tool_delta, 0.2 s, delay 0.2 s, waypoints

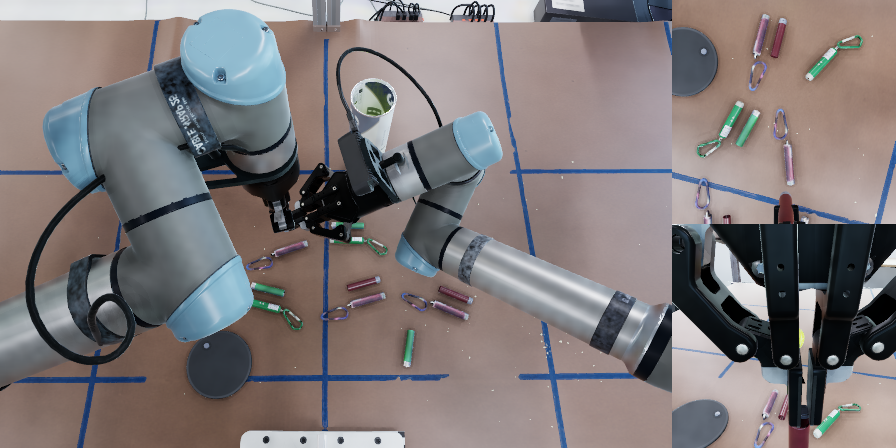R -66 635 245, -87 42 -24, -26 0 97, 12. L -77 582 244, 1 100 0, -25 0 97, 8. Camera 795, 1 94 35, 100 -1 0

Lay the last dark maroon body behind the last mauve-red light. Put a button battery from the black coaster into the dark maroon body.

R500500500500500500488 L501498503500500500493
